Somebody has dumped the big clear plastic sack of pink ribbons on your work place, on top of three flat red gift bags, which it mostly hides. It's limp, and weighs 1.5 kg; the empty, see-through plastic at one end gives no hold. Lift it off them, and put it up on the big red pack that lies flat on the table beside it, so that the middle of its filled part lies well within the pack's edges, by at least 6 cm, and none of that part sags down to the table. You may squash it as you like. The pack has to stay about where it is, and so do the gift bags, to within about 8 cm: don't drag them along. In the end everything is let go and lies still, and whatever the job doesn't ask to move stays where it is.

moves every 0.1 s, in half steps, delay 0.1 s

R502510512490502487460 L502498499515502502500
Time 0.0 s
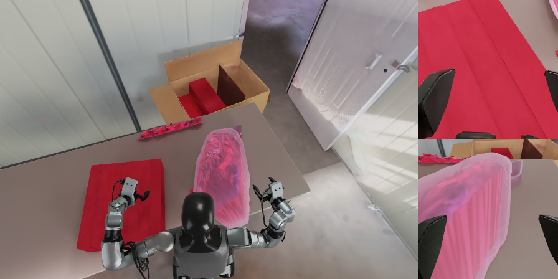C557 R564741352460528587591507540082e569758291 L426749340525563573595498469082e417727269

R505520524482502474460 L504494501530504501500
R508534539470504459460 L508494500548512506500
R510544547465506454460 L515496500556518512500
R512546551467506454468 L515502502556526518500
R514550550469508461483 L520504504551534522500
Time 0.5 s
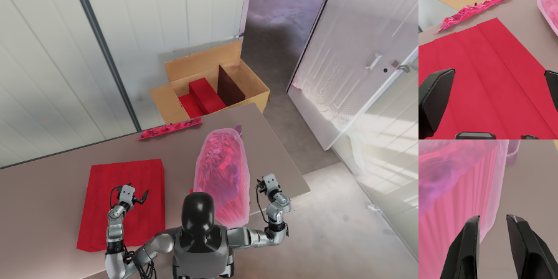C557 R564746358470551581592492539015e572751294 L424748340526539589594510468082e419736262

R515550550475506466500 L522508516539540525500
R517550549480506469500e503468529 L520510523534542527500
R520552550484504469500 L526510544526546530500
R515552550485500473500 L533510559522550531500
R517552553488496474500 L545510584515554533500
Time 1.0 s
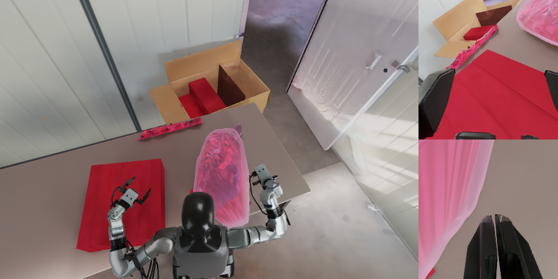C557 R567758369487570570589477540002e573744301 L427748348548517586577538449082e419747269

R521554554487496473500 L552512599508556533500
R525554555490494474500 L560518618501552537500
R527556554492492475500 L560530624498544540500
R527556552495488478500 L561554628489530545500
R525550553500486481500 L566578630481520554500
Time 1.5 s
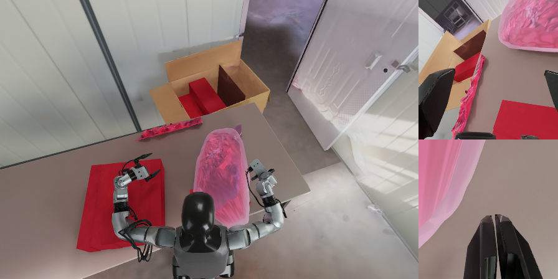C557 R570771379496578562582467547002e571743308 L439743375573520565541563434082e416742302

R522542552506484486500 L562586619480498563500
R521536548512484490500 L558578612483482566500
R519526542522484497500 L551576595482454564500
R516518539528482504500 L554566586484438562500
R513506534538488513500 L549568564486418550500
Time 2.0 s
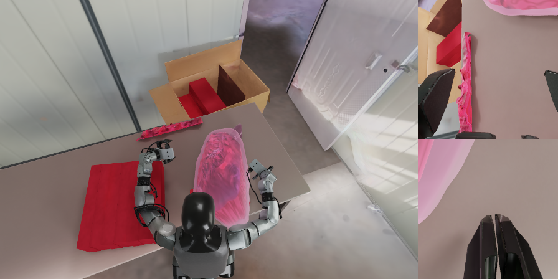C557 R574784388494577564573460555002e567748311 L453758399552556564521565427082e433741327

R508498533544492520500 L552562553493410538500
R505492528554504531500 L537564537512400517500
R502486527560512538500 L525558532531398505500
R501480523563524541500 L509548522558414490500
R503476522562532539500 L503534518574432483500
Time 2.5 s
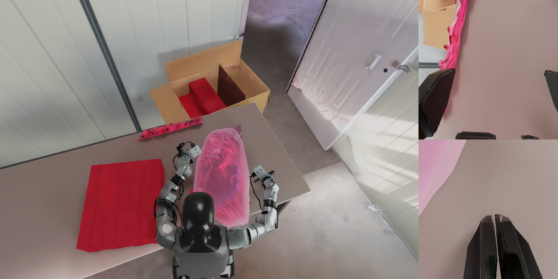C557 R575790391483552583581460542002e565756308 L470778406495560580552570451082e456749334

R503472518551530530500 L495506518578458482500
R505472515543526522500 L507478523574480483500
R506472513526516511500 L506464519550496491500
R503478510516508505500 L513462515528502495500
R504478507509502501500 L512460513515504502500
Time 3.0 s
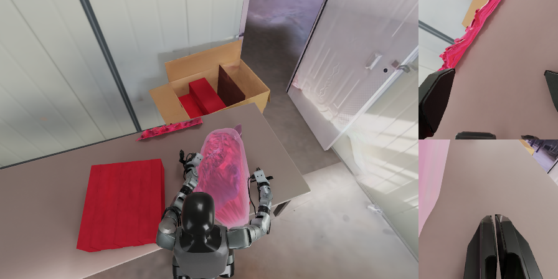C557 R575789392492525596593467516002e560763306 L470788408476528593567574495082e465763327

R502480508507500502500 L511466509511504501500
R500482506 L514466510511504501500
R500482508 L514464510511504501500
R498482507 L511472507509504501500
R497488505 L509484503
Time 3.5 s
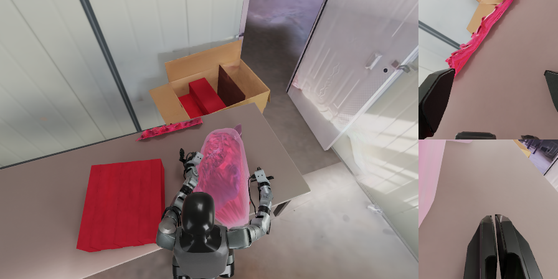C557 R576788392493523597593468515002e560763306 L470785409476524594568574498082e465762327

R499494503 L505490503
hold
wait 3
R489500504 L514500498
R478500505 L525500494
R452500509 L533502492504500499500
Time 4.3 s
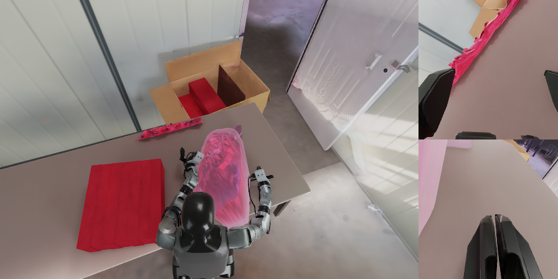C557 R575786393492522597593468515002e560763306 L471783410476522595567574500082e465762327

R433508506498496501500 L545506490508504493500
R398508509501488504500 L548510493518510484500
R377506509504482505500 L545514496524514478500
R337504513505474509500 L541516498525518471500
R306502516505466511500 L544512499523520466500
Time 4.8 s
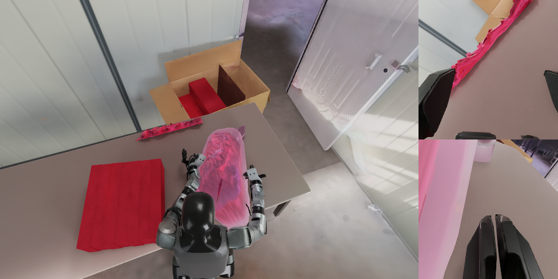C557 R565787395494521598594469512003e556767304 L473784410477511597569572509081e467764326

R280482520507464521500 L551512497517524455500
R253468522508458527500 L565508492515528447500
R247438516512464540500 L591492490515534439500
R268406507517474547500 L612474488517536432500
R366402502517492547500 L596456493518526444500
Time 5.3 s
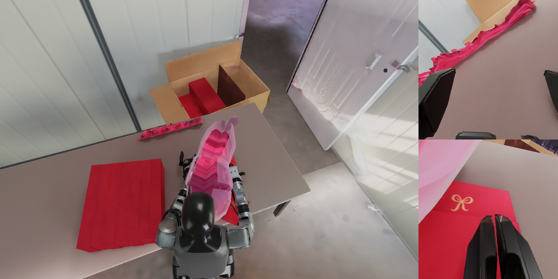C557 R532785398483518597597487519002e546772306 L475788410487507599589544509081e464766324

R400410502517492549500 L601450489520524456500
R500500500500500500500 L500500500500500500500
R500500500500500500500 L500500500500500500500
R517514501502494485500 L518512498496506501500
R496518501 L529498497501506489500
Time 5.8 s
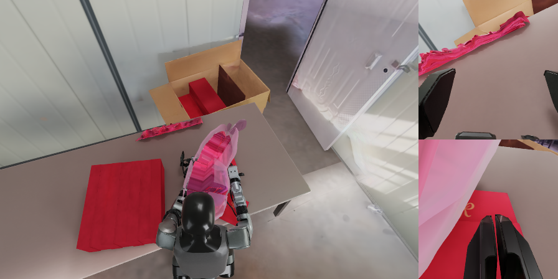C557 R536786397488520597599491514002e545773305 L477787410489505599593535509081e465766324

R484506501 L523496499502506493500
R484500501 L520496498501506496500
R481498500 L520496498501506496500
R481498500 L520496498501504496500
R481498500 L518496498501504496500
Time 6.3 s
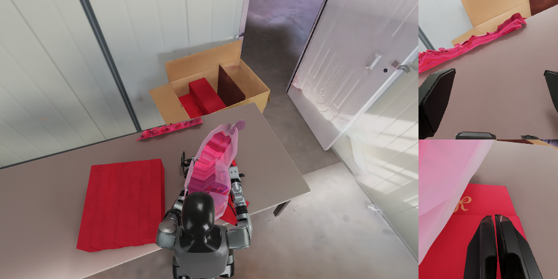C557 R536788397488521597599492514002e544773305 L478787410490505599594533508081e466766324

R483498499 L518496498
R485498500 L516496499
R487498500 L515494500
R489498499 L513494500
R490496501 L511492501
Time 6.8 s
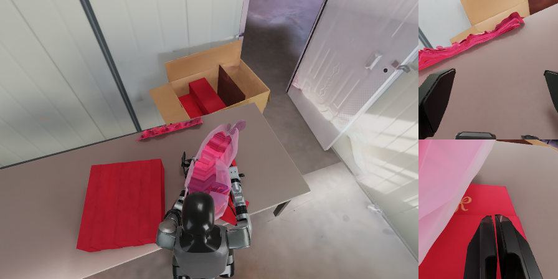C557 R536788397489520597599491513002e544773305 L479788410491506599595532507081e466766324

R490496501 L508494500
R488496502 L506492500
R488496502 L506492500
R488496502 L506494500
R488496502 L504494501
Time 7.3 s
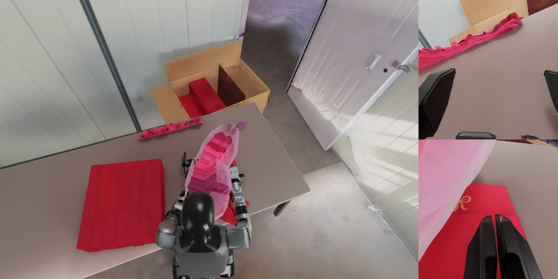C557 R536789397489521597599491513002e544773305 L480787410491506599595531507081e466766323

R488494502 L503496501
R488494502 L503496501
R469468508517502514500 L505480488510490486500
R450442514534506527500 L507464475518478471500
R434416525544504539500 L498446473526468463500
R421400535547496542500 L493438479526468463500
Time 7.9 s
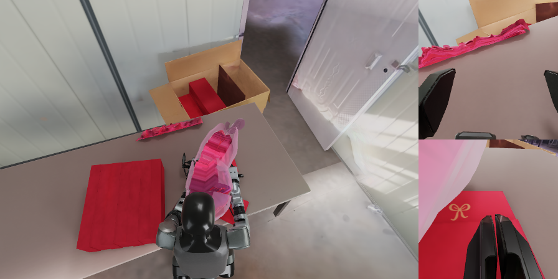C557 R536786398495513599600498505002e541774305 L480784408483500599596523516081e467768322

R500500500500500500500 L500500500500500500500
R500500500500500500500 L500500500500500500500
R505510494 L510502499503496495500
R476498505504496507500 L485500505504492499500
R480488502507494502500 L492506502e502492508
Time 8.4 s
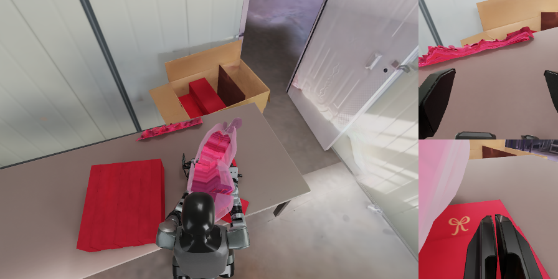C557 R536786399499508600600505500002e538774306 L479783408481498598596519519081e468768321

R478488503505492503500 L490506501
R478486503504494501500 L490504501
R480488502504494501500 L492504500
R487482492501490502507 L495502504482502503500
R494476481499486503507 L500502508467508508500
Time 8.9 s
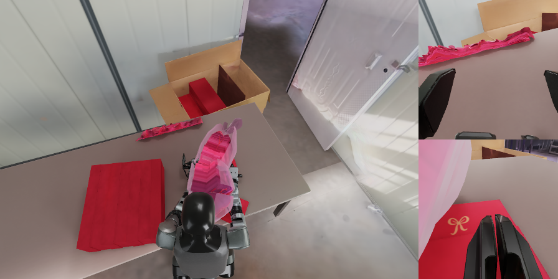C557 R536786398499508600600505500002e539774305 L479784408480498598596519519081e468767322

R497470471495480506511 L507496508453514510500
R501468468495478504508 L504494507447518512500
R501470462492474502512 L504498501443522513500
R504468459494474500508 L503500497442528516500
R503466455496472499512 L502508487439534519500
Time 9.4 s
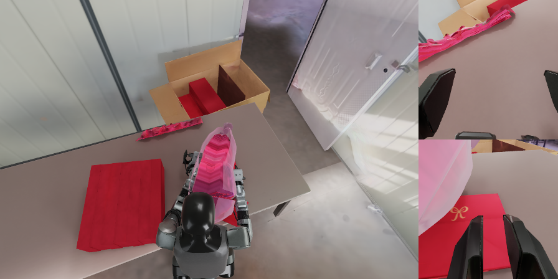C557 R539784391488515598599505512018e546774299 L483780408495528596595530496081e465765324

R505458456497470497508 L499526475434538523500
R515474453495472489511 L497532463436542522500
R521486452493472485508 L484540455436542524500
R514486450498468482511 L475544447441544525500
R514488452500466479508 L474538443445548525500
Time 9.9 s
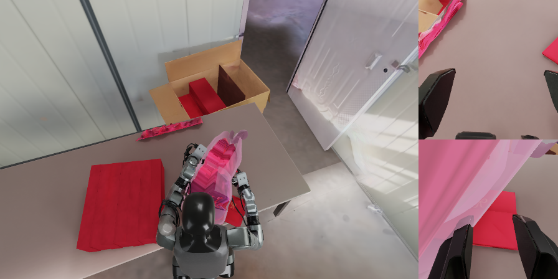C557 R538777382464520591593498537035e556770292 L488775402520561577579536451081e460751333

R508488451507464475511 L471534440453552523500
R504488453511462474508 L468530439458552521500
R498490454518458469511 L465526435467554516500
R497494457521456466508 L469518434474554512500
R493502458527456466512 L471516427479558507500
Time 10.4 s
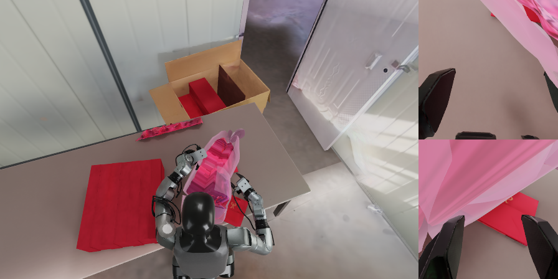C557 R535775371440523577574479564052e563765287 L484776390535582546541530414081e451742335

R489506457529454466508 L478518423482558503500
R486508460534454468511 L476518422485558498500
R484510461539454469508 L476516424487556493500
R480512464542454472512 L474518418484556490500
R479514465543456476508 L477520413484554488500
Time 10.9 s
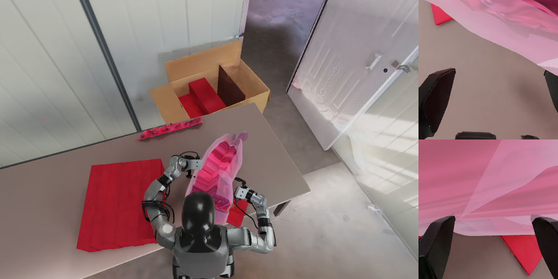C557 R527775363420522555537447576069e564764289 L480777377547586520495526403081e440742331

R480514469540458481511 L479520412483552484500
R482516470539462484507 L480518410481552485500
R486514475534468487500 L487520412479550486500
R487512477529474493500 L488526414478546490500
R493508483522482495500 L492530421477538493500
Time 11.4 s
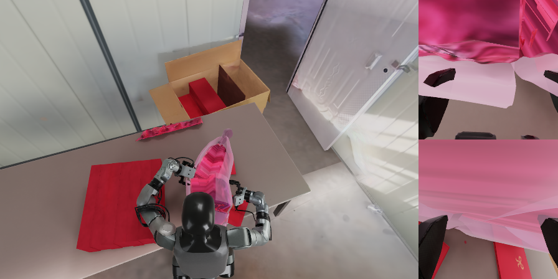C557 R521777357408521534507423564080e561766298 L476777368558581503471525408081e432743327

R493504485516488497500 L496532428480534496500e486504488
R500502492508494500500 L500530439480526498500e491502492
R503500497 L504532440479522498500
R507498502 L508530445480520498500
R507496502 L509528447480520498500
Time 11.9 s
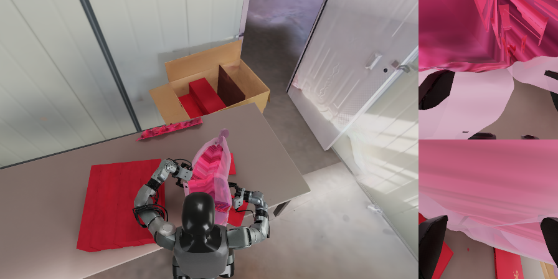C557 R519778354406521527499418557080e559766301 L474778365559580498464524410082e430742325

R507494502 L509528447480520498500
R507494502 L509528447480520498500
R507494502 L509528447481520500500
R505494503 L507528448481520500500
R505496503 L507528448481520500500
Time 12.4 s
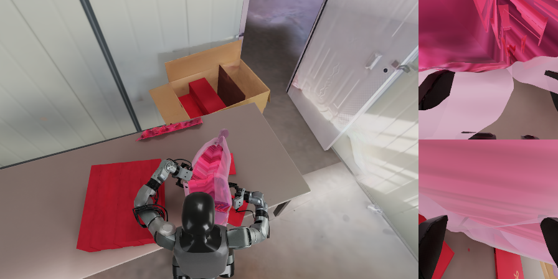C557 R519778354406520528500418557080e559766301 L474778365560580498464524410082e430742325

R503496503 L507528448481520500500
R503498503 L507528448481520500500
L507528448481520500500
L507528448481520500500
R500500500 L500500500500500500500
hold
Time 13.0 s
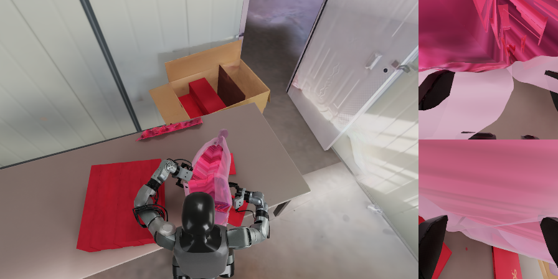C557 R519777354406519529501418557080e559766300 L474778365559580498464524410082e430742325

L499502498
L498506494
L498506492494500495500
R503494495504502505500 L490506487491494497500
R509488489505506509500 L481506479484488497500
R514484483506510513500 L472506469478480496500
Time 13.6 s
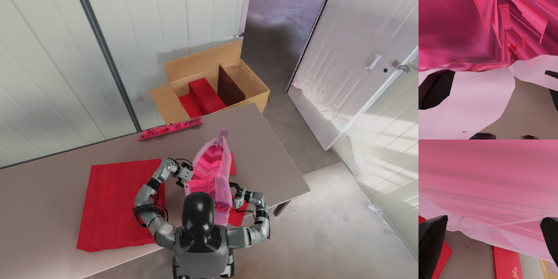C557 R520777354406518530502418557080e560766299 L474777365558581498463525410082e430741325

R518484484504514513500 L465506463474476496500
R518486484502514512500 L467506460474470496500
R518488484501516510500 L474504462475468493500
R514492483495514506500 L484506461476464491500
R509496482492514500500 L493506463480464489500
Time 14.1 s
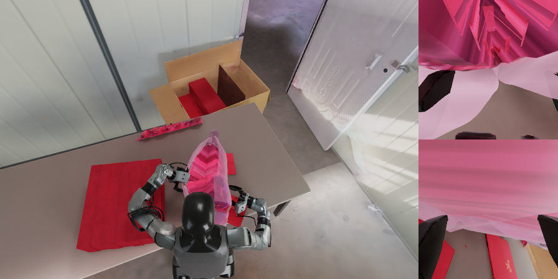C557 R523774350408509539515417554080e560767291 L470778358559580497479513403082e425740320

R503504482486512494500 L505508463484464488500
R499508484482512491500 L516510464488468487500
R498508492487508492500 L511510469489480491500
R496510495487506492500 L515512468489486491500
R496512495487504492500 L517516466489486491500
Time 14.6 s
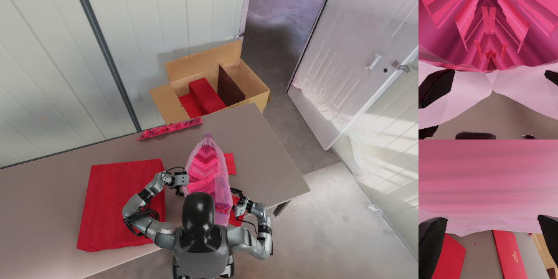C557 R523774347412515544516421559080e561767282 L472778353564576510501511401082e421739314

R497516490484504490500 L518516463489486491500
R500514492487504492500 L512516465487492493500
R500514494487504492500 L510518465486494496500
R498514494489502491500 L511522463486496496500
R498514492489500491500 L513522460484498497500
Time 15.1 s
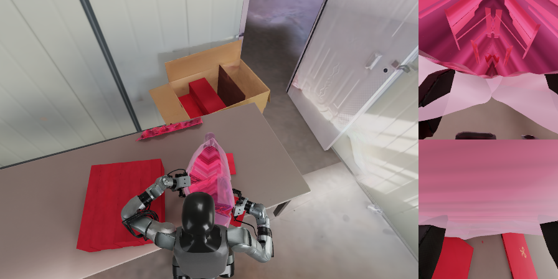C557 R522775346414522546515425565080e561766280 L476778353566572519512515402082e420740313

R495514491491500490500 L514524458484498495500
R493512490491498492500 L515526453482500495500
R493512490494498494500 L512524452482502495500
R493510490494496495500 L512524450480508498500
R493510492496496495500 L512522450480510498500
